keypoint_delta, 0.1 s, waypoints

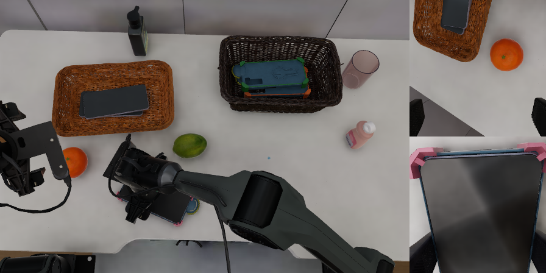R -118 894 183, 2 100 -2, 41 1 91, 79. L -323 666 231, -4 91 41, 31 40 -86, 99. Camera 907, 1 94 35, 100 -1 0

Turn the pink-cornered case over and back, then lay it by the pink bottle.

R501489499513500540480499464 L500499501501503494500501504
